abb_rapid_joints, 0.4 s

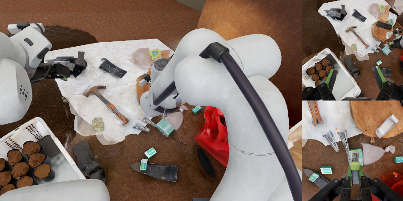R joints 24 31 -2 -132 -3 166 -10, 492 -43 162, 7 0 -100, 59 -81 4, 15. L joints 6 -64 7 -161 0 126 8, 347 302 588, 49 -2 -87, 4 -100 5, 88. Camera -111 17 1144, 55 -2 -83, -3 -100 0
T_ROB_R: MoveAbsJ [24.2,30.7,-1.8,-131.9,-3.2,166.1,-9.7], vmax, fine, tool0;
T_ROB_R: g_MoveTo 15.1;
T_ROB_L: MoveAbsJ [6.0,-63.6,6.9,-161.0,-0.1,125.7,8.5], vmax, fine, tool0;
T_ROB_L: g_MoveTo 87.6;

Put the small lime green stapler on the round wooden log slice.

T_ROB_R: MoveAbsJ [25.0,47.5,-3.2,-103.8,-2.4,156.9,-5.4], vmax, fine, tool0;
T_ROB_R: g_MoveTo 0.0;
